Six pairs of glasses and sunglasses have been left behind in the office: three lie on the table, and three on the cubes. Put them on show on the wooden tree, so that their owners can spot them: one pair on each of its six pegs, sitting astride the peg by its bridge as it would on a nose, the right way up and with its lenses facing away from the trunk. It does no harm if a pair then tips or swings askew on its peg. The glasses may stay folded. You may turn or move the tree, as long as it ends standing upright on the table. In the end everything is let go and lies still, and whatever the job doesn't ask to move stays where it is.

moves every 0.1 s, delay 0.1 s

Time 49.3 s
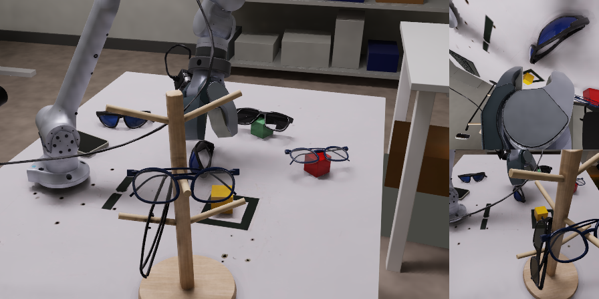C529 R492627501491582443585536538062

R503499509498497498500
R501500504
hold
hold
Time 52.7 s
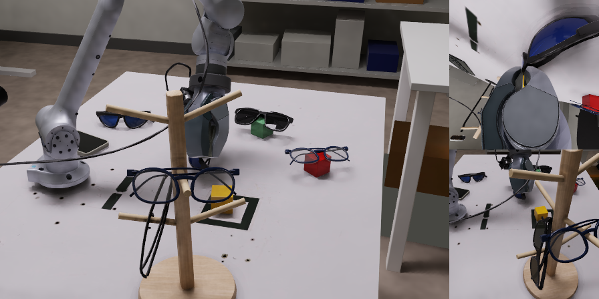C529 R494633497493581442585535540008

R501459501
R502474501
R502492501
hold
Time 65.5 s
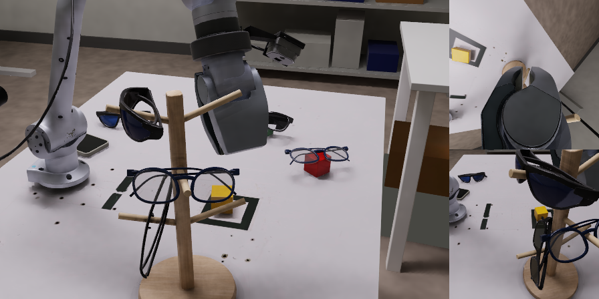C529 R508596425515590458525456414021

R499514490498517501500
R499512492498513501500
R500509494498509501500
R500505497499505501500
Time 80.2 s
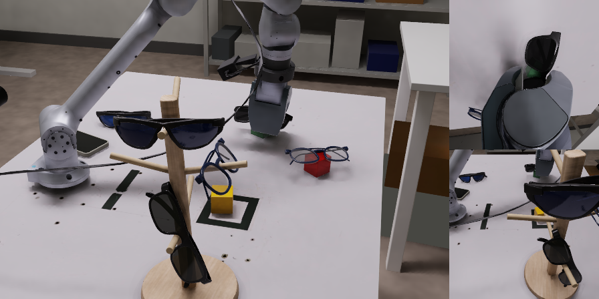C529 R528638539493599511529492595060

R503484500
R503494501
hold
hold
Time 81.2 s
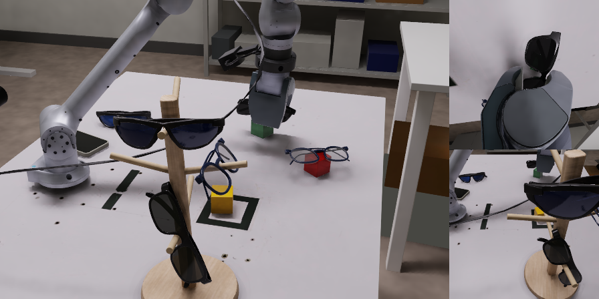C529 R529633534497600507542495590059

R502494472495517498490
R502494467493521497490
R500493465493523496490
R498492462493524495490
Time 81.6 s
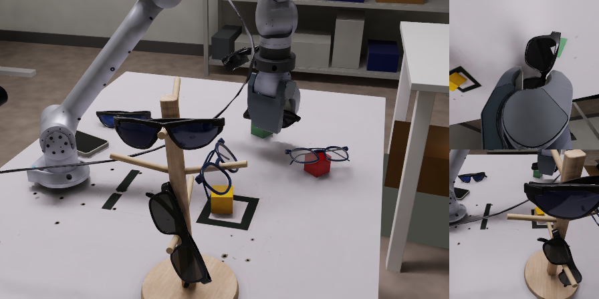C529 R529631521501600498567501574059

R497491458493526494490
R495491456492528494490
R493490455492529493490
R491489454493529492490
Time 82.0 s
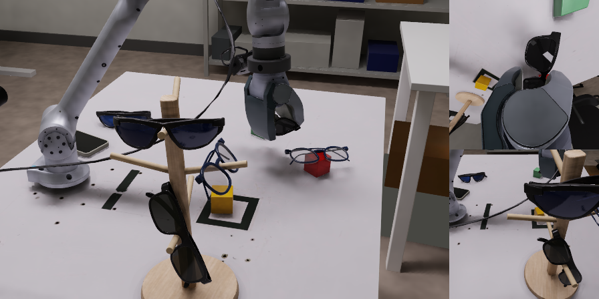C529 R528627504507598484591500541059

R487488453493530491490
R485488452492531490490
R483488453492531489490
R480487454492531488490
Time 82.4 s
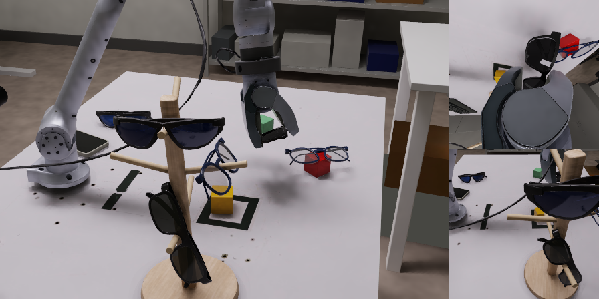C529 R522623484510594469599488496059

R477487455493531488490
R476487457493530487490
R474487458492529486490
R472487461492528486490
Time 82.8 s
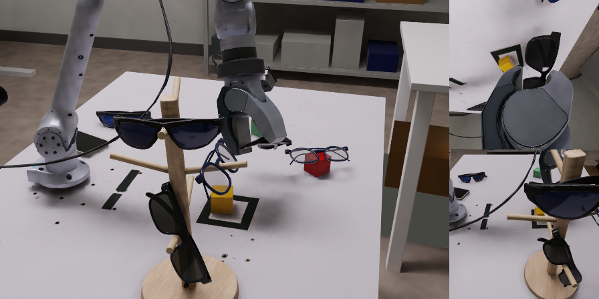C529 R513618467511588453584467456059

R471487464493527486490
R471488466493525485490
R471489469493523485490
R471489473494522487490
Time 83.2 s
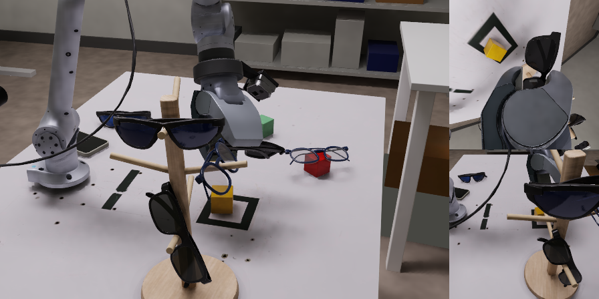C529 R501613453509580440553445435059

R473490476494520487490
R475491478494518487490
R475492481494516489490
R478493484495514490490
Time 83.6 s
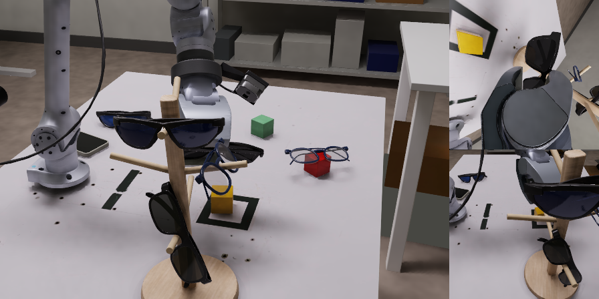C529 R491609444505573431522432430059

R482494488496511491490
R485495490497509493490
R489497493498507495490
R494498496498504497490
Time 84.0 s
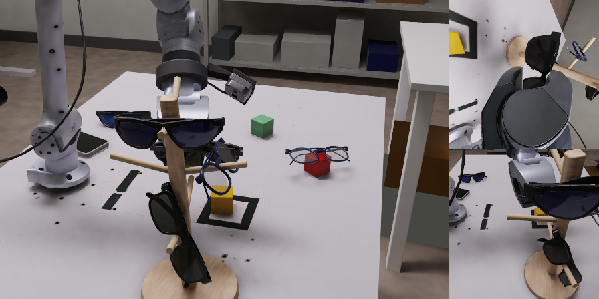C529 R485607440503569428505428431059

R497499498
hold
hold
hold
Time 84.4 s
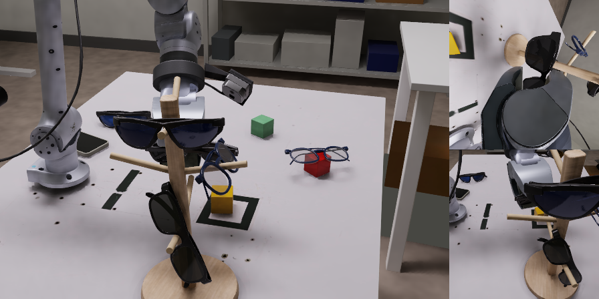C529 R484607439503568427504427432059

hold
R500503495
R499511485501500500490
R496517477
R494514479
R495507490
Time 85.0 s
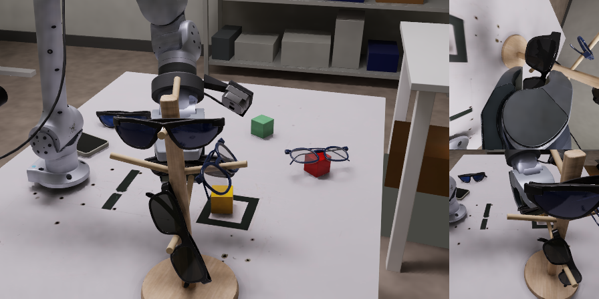C529 R484612432504569427504427432059

R498502498
hold
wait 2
R500506493
R499515481
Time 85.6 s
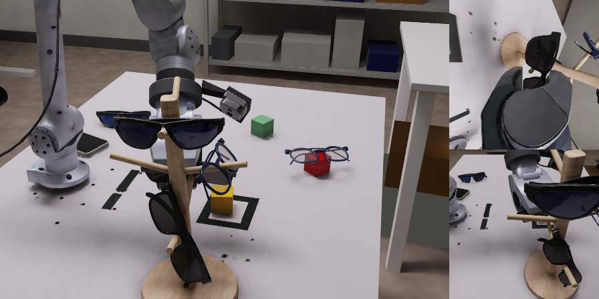C529 R484613431504569427504427431059

R496516478
R495509488
R498502497
hold
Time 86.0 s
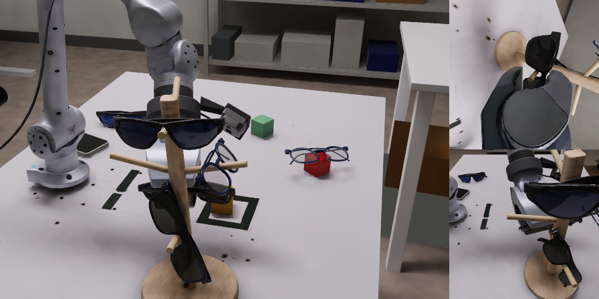C529 R483617425503569427504427431059

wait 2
R500501500
R500502499
R500503499
R499503499
R499503500
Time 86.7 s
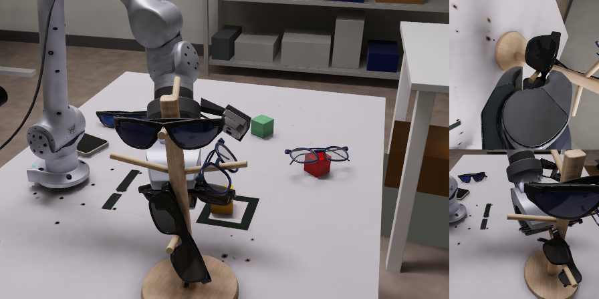C529 R483618425503569427504427431059

R500503500
R500503499
R500503499
R499503500
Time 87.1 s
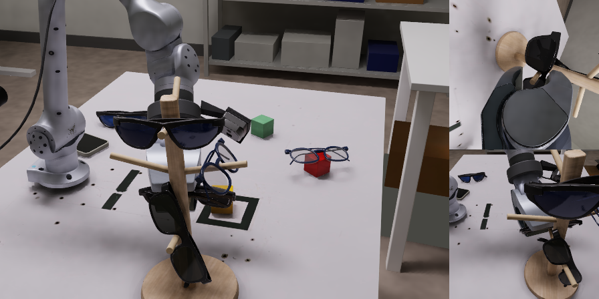C529 R483619425503569427504427431059

R499503500
R500500500
hold
hold
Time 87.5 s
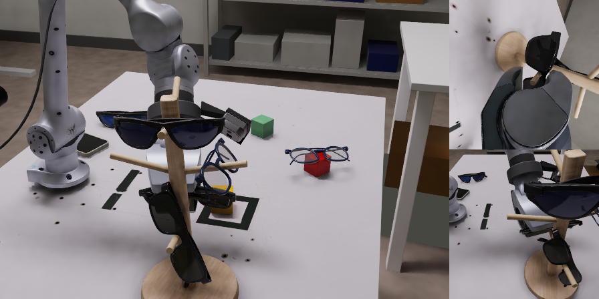C529 R483619425503569427504427431059

hold
hold
R500501501500500499520
R500502501500500499520
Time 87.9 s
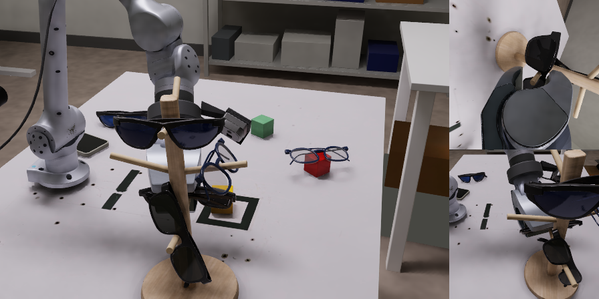C529 R483619425503569427503427431064

R500502502500500500514
R500502502
R500502502
R500502501
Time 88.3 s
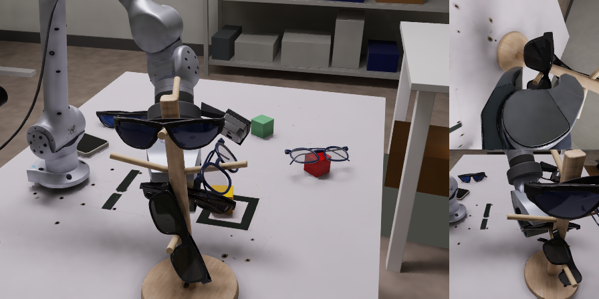C529 R483620425503569428504428431078

hold
hold
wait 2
R504496516501492501500
R511492544503476503500
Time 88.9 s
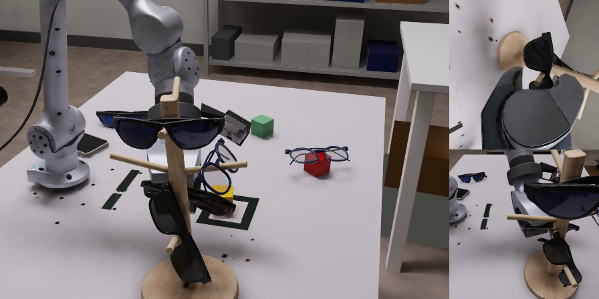C529 R483620428505569428507428431078

R511491551504473502500
R505495528502486500500
R501498507500496500500
hold
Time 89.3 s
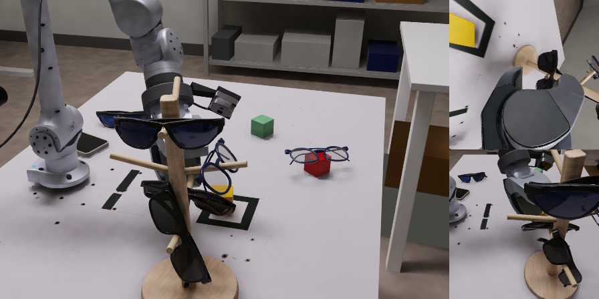C529 R486618440520572434525431433078

hold
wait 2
R503500501500498501500
R506502503499495502500
R510503504499492503500
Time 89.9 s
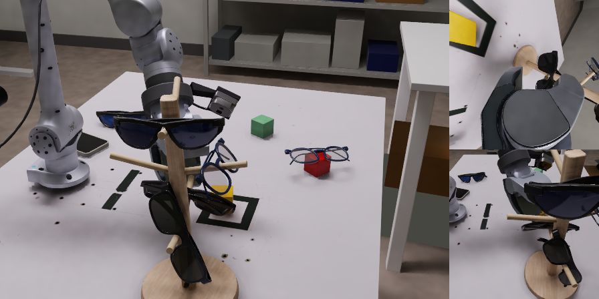C529 R487617441522571434528430434078

R512505506499490504500
R515506507498488505500
R517507509497486506500
R519508510497485507500
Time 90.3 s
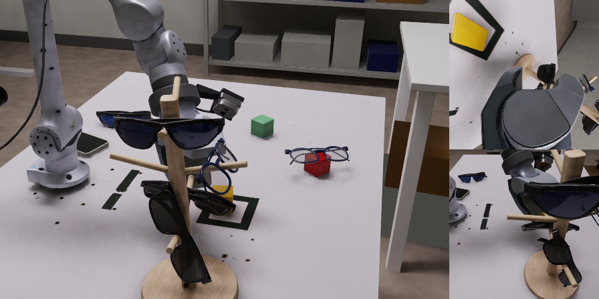C529 R493619444528571436544431443078

R520508512496483507500
R522508513495481507500
R522509515495480508500
R523509517494479508500
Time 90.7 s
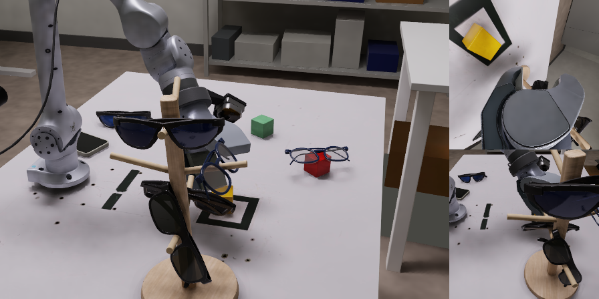C529 R502622449538570440565434463078

R523508518493478508500
R523508519492478508500
R523508520491477507500
R523508522490476507500
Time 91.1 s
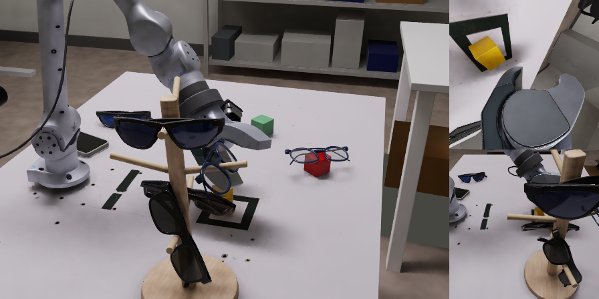C529 R513625456550568446579439497078

R521508523490477507500
R520507523489477507500
R519506523488477506500
R518506524488478506500
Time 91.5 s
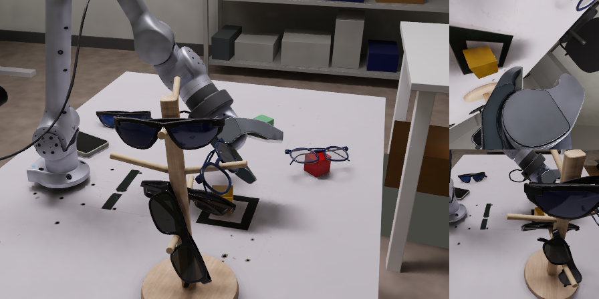C529 R522627465561565454579450535078

R517506524488478505500
R516504524488479504500
R513504523487480504500
R512503523487481503500
